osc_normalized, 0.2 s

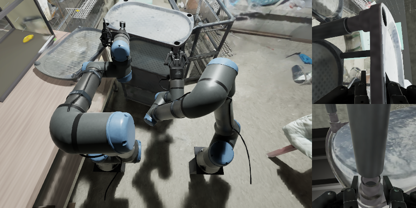R 505 -72 811, 87 6 49, -9 99 5, 37. L 611 225 823, 91 14 -39, 40 -13 91, 23. Camera -178 35 1447, 47 -1 -88, 2 -100 2

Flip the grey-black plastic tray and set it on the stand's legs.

[-0.002, 0.001, -0.015, 0.005, 0.002, 0.007, 1.00, 0.000, 0.000, -0.011, 0.000, 0.000, 0.000, 1.00]
